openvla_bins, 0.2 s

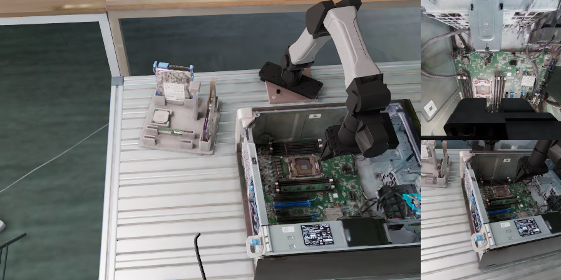R 289 44 1204, -3 56 83, 8 83 -55, 2. Camera 1119, 0 -59 -80

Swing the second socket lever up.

133 128 128 128 128 128 0
